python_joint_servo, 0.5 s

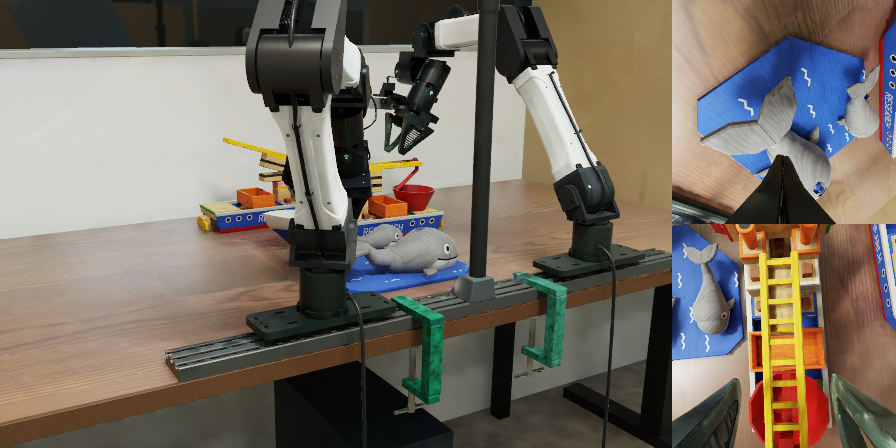R joints 3 125 119 -82 -30 -81, 425 -140 182, 2 50 -87, 100 -7 -2, 56. L joints -41 56 38 -46 0 -100, 175 107 121, 33 -26 -91, 80 -43 41, 0. Camera -784 651 379, 86 -46 -24, -47 -88 0
right.servo_j([0.048, 2.178, 2.085, -1.424, -0.527, -1.419])
right.gripper.move(0.056)
left.servo_j([-0.710, 0.985, 0.655, -0.806, 0.004, -1.753])
left.gripper.move(0.000)

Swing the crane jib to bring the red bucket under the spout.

right.servo_j([0.050, 2.178, 2.106, -1.438, -0.531, -1.425])
